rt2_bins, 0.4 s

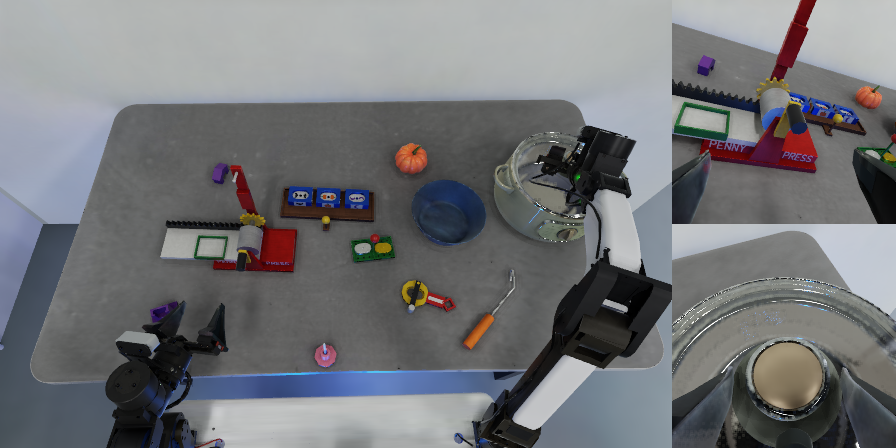R 526 -533 177, 70 -31 -65, -41 -91 0, 64. L 223 247 163, 93 -29 -23, -19 -91 37, 88. Camera -2 3 914, 47 -1 -88, -3 -100 0

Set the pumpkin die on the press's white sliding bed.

0 118 132 159 128 127 128 67 145 99 137 136 142 127 60
